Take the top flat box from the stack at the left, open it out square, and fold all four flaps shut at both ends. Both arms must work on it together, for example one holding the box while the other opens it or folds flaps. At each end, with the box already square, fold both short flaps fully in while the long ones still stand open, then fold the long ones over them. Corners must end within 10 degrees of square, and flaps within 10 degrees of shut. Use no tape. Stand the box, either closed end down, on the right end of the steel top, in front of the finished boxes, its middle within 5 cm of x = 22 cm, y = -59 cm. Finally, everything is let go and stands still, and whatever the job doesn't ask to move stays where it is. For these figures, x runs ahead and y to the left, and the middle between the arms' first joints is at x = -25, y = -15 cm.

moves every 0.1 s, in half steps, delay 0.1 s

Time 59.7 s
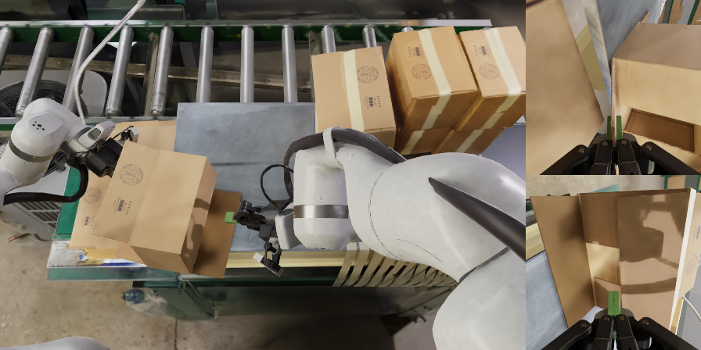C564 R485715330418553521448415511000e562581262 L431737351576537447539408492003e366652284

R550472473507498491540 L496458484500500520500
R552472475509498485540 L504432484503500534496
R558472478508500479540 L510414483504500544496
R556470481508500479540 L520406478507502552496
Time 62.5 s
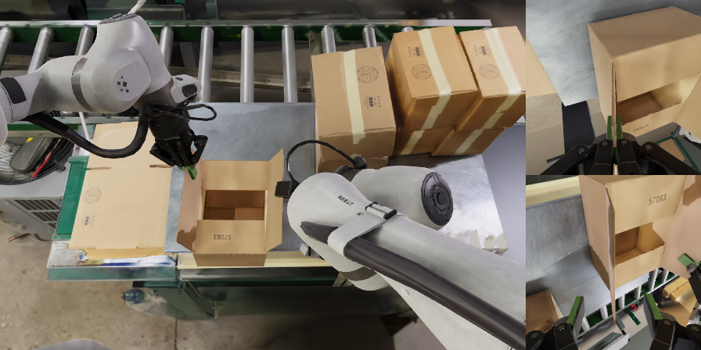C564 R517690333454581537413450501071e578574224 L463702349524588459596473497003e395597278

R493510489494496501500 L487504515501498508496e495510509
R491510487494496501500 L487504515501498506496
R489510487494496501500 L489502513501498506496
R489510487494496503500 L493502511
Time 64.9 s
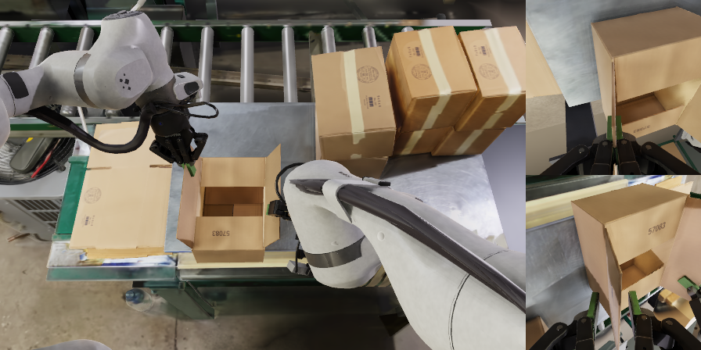C564 R509702329448578535417444501027e572574235 L462702351521589460597476498003e395598280

R499518508501502492473
R502514504501504492483
R506512503501504492493
R502510502501502492500
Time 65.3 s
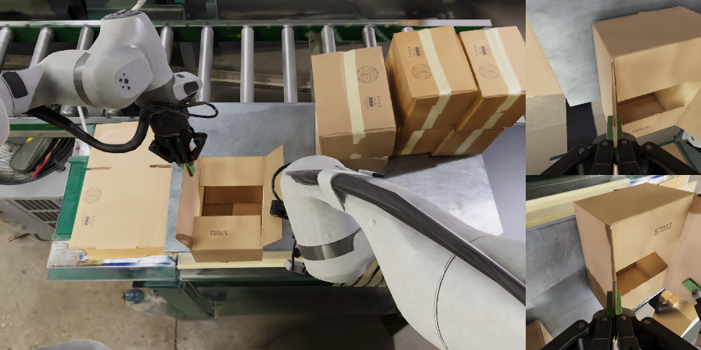C564 R508703329448578535417445501003e570575238 L462702352521589460597476498003e395598280

R504510502501502492500
R504508502501502494500
R504506502
R504506500
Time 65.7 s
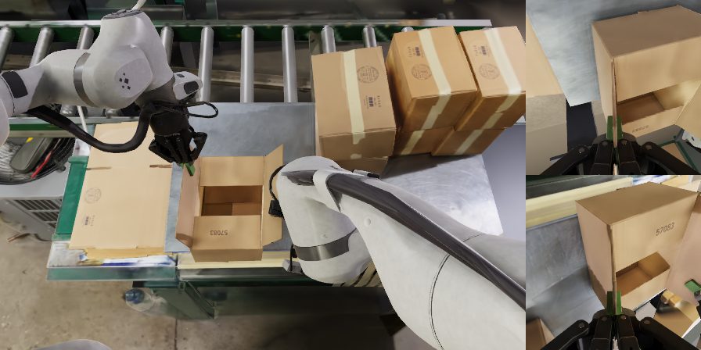C564 R508704330450579536416446501003e570575238 L462702352521589460597476498003e395598280

R504506500
R504506500
R517488506499486492497 L508486483500484502496
R532470515501470486497 L517468466501468506496
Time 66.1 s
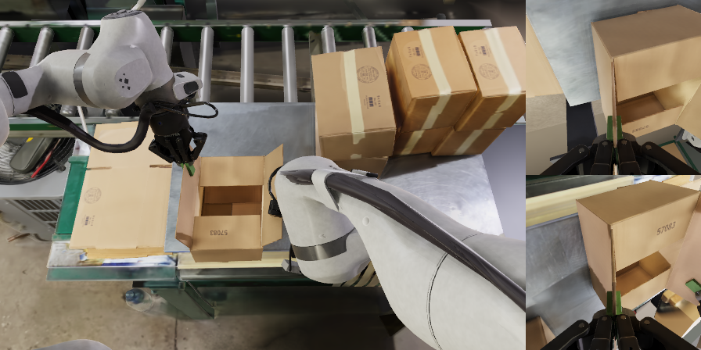C564 R509704330451580536415448500003e570575238 L462702351521589460597477499003e395597278

R547460510500460482497 L531462445501458510496
R554452495498456482497 L537464428501454514496
R544454480497466490497 L530480439501464514496
R551456469497468492497 L534494436501464514496
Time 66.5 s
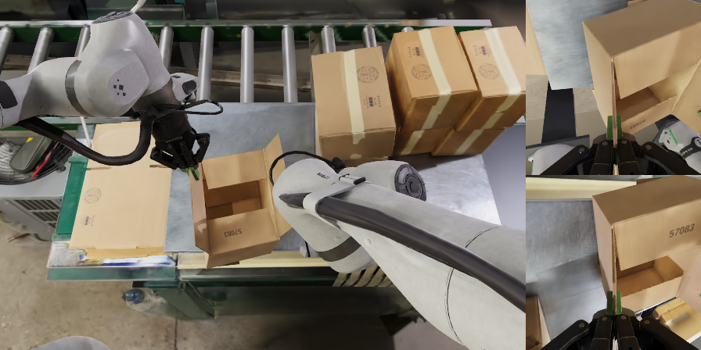C564 R515700336455585528411459480003e572574237 L468694343527589463596479520003e396591270

R559462464499464488497 L540500438501462514496
R553472467497472490497 L535504450501468510496
R560474472499470490497 L544506452501464510496
R566478478501464488497 L552506453501460510496
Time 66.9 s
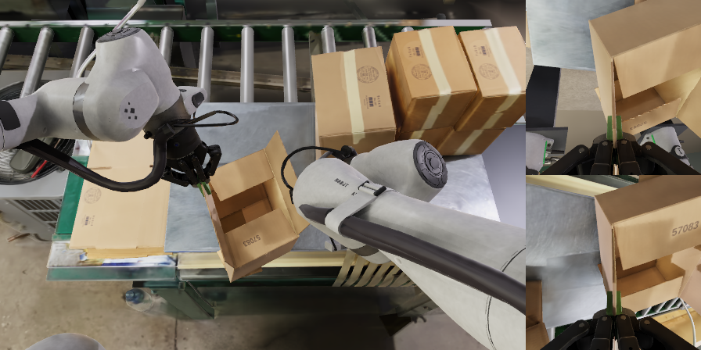C564 R521697335456587523413465465003e575574231 L474693334528590467592484535003e402584261

R560484478499470488497 L545506466501466508496
R567486484501466488497 L553506467501464508496
R571486491503462486497 L559506466499460508496
R562486492503468490497 L550504475501466506496
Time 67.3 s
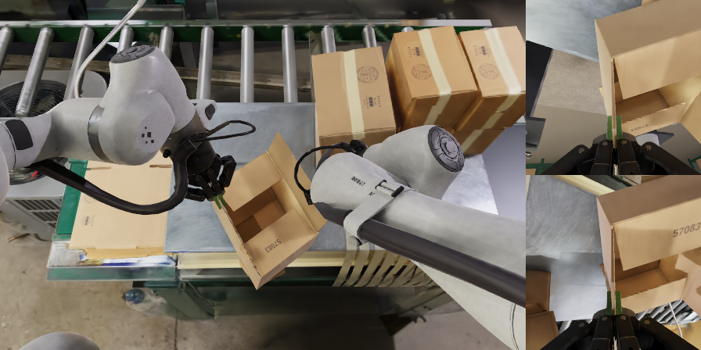C564 R529696336459589519418473449003e577574230 L483693328529591471585489552003e405581255

R564486498503466488497 L558504472500464504496
R568486501505462487497 L566504472500460502496
R558486498503468490497 L554504477500468500496
R562488502503466490497 L562504476502466498496
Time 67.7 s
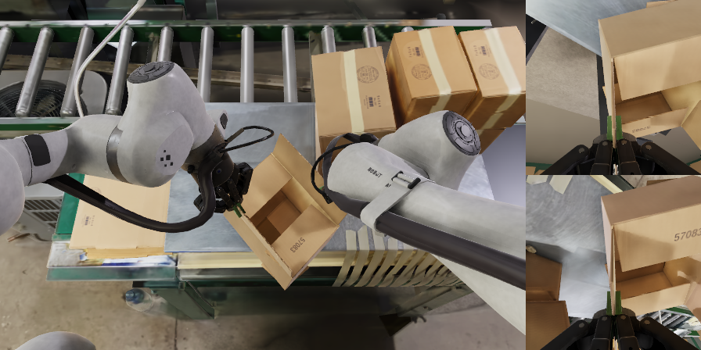C564 R536695338462591516427481435003e578574230 L493693324532592476575491566003e407579253

R565490506505462487497 L570504475502462498496
R557492503503468490497 L558502478502468498496
R559494506505466489497 L566502478502466498496
R563496510505464487497 L574502477502462496496
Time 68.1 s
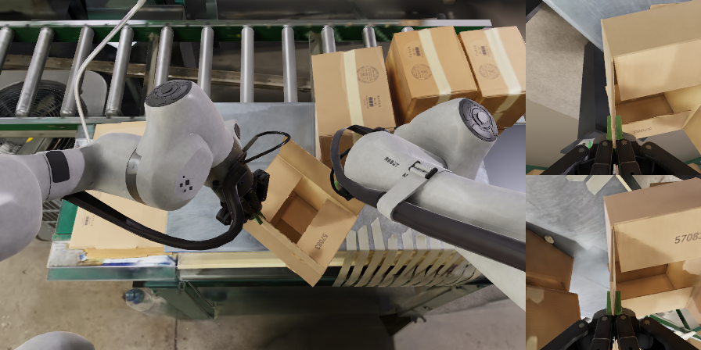C564 R543694341464592516437489423003e579574231 L502693320535592482563491577003e410578252

R557496507505468489497 L566502480502468496496
R561496508505468489497 L572504479504466496496e541490488
R563496512507464489497 L580504480502464498496e553488489
R559496510505468491497 L575504483502466498496
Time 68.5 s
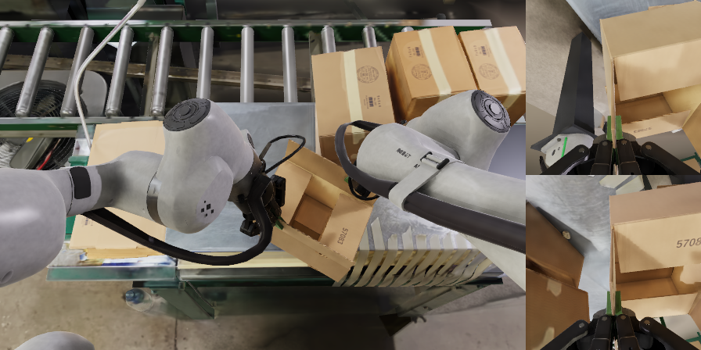C564 R550694344467593516451498413003e579574233 L513693318539591490548490587003e415577250

R563496512505468491497 L579506486502466500496
R566496514505466491497 L585506486502466500496
R563496512505468493497 L583504486502468498496
R566494514507468493497 L591502487502468500496
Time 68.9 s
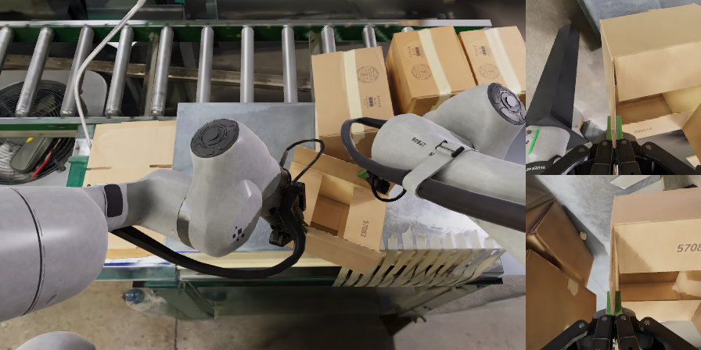C564 R557694347467593516467505406003e580574235 L525694316540591497532489594003e424576249

R568494516507466493497 L598500491502466500496
R568492516510468495497 L600500490502466500496
R570492513510468495497 L604500492504468500496
R574492513510470495497 L606502492504470500496
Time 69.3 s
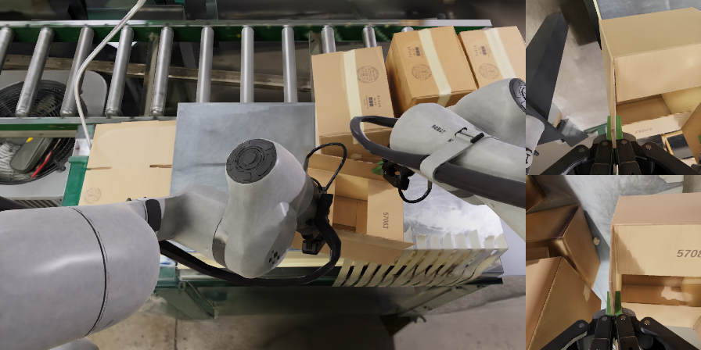C564 R566694350467593517483513402003e581574237 L537694314541591505515488598003e435576247

R573492511510472497497 L610500494502472500496
R553490507504480500497 L584500496502480500496
R559490504504486500497 L586500498502486500496
R564490502506488501497 L590498499502490500496
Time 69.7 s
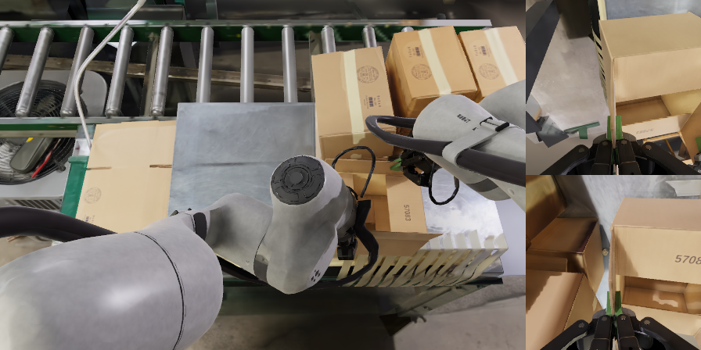C564 R575695352467593519495518402003e583574239 L550694314539591510503488599003e448577244

R578490501508488501497 L602496500502490498496
R564490498506492503497 L588496498502492500496
R568492496506494503497 L592496497
R572492493506498503497 L596496499
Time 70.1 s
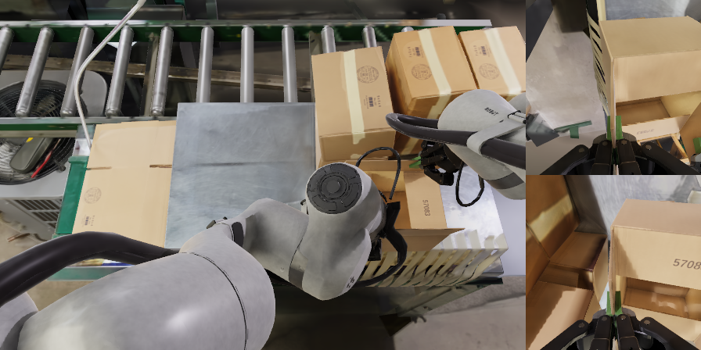C564 R586695353468592523500524403003e584574240 L561695314539591513499486599003e459580241

R584492492509498505497 L606494500500500500496e574534495
R566492492507500505497 L586494500e556528501
R568492492509500505497 L588496500
R570490493509500505497 L593494501502502500496
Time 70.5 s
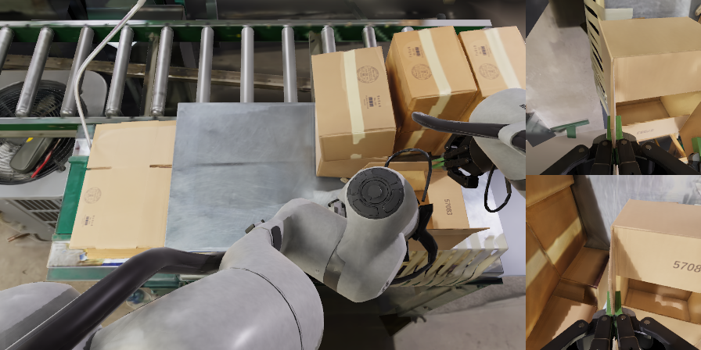C564 R598695353468591527500529404003e586575240 L573695314539591514498485599003e468584240

R580492492511500505497 L602490500
R562492494508498503497 L584490500
R564492496509498505497 L589492502502502500496
R566492502509498505497 L593494505504500500496
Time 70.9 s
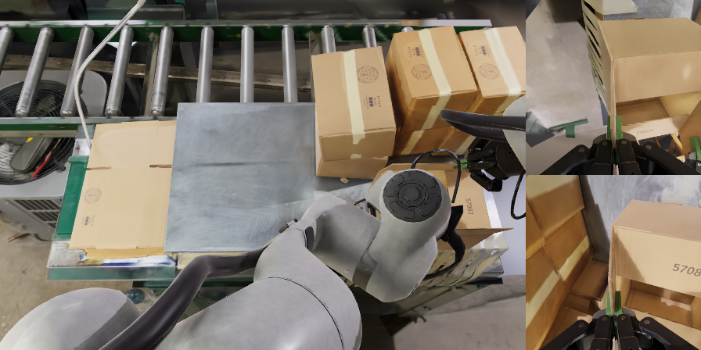C564 R610695352468589533500535406003e587575241 L585695315539591516498483599003e476589240

R577494503511498505497 L603492508506500499496
R578494519513498507497 L607494524508502501496
R576494535515498507497 L604496538510502501496
R556494539511498507497 L586498542508502501496
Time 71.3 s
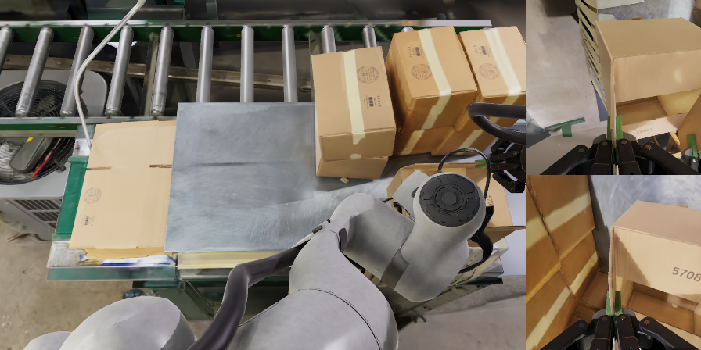C564 R623695354469586540500542409003e589576245 L597695317540590519498480598003e484595240

R531500555509496507497 L562500556510500501496
R510502563507496507497 L540500562510500501496
R496504567505496508497 L526498566510502501496
R491502549501498508497 L521494550508502501496
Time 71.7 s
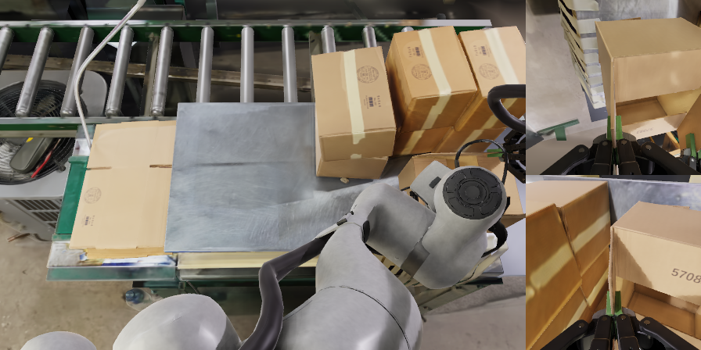C564 R629696362469584545501547412003e589577254 L603697325539589524497475597003e490602242

R487510537499498508497 L517502535508504499496
R484514524499498508497 L514508523510504501496
R484516518499498510497 L514510517510506499496
R483512516501498510497 L515508515512506499496
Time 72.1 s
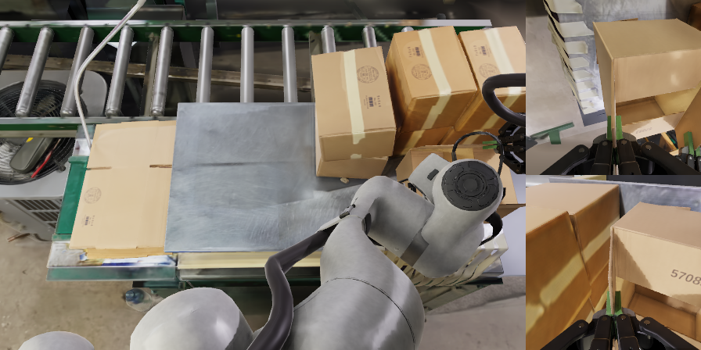C564 R629700367469584544501547412003e589579261 L603700330538589526497473596003e492605243

R485508511501498508497 L515506511512506499496
R485506507501498508497 L517504506512506497496
R486504503501498508497 L516502502514506497496
R484504502501498508497 L516500500514506497496
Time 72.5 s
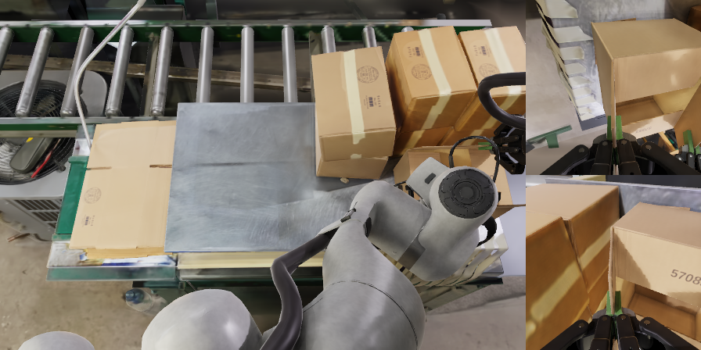C564 R629703369469584544501547412003e589581264 L603703331538588529497470595003e494607243

R484502500499498508497 L512502497514506499496
R484500498499498508497 L510500495510506499496
R484500496499500508497 L506496495508506499496
R484500496499500510497 L504496496508506501496
